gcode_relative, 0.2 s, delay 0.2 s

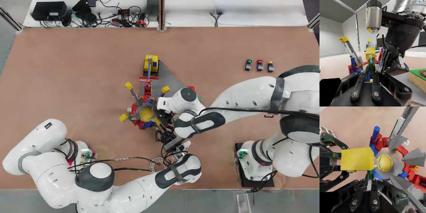R 202 11 91, -2 32 -95, 81 56 18, 11. L 151 35 121, 82 58 -1, 58 -82 -2, 14. Camera -83 20 1058, 34 0 -94, 0 -100 0

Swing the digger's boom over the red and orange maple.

T1 G91 G1 X0.0 Y0.5 Z-0.3 A0.0 B0.0 C0.0 S24.0
T2 G91 G1 X0.0 Y0.0 Z0.0 A0.0 B0.0 C0.0 S25.1
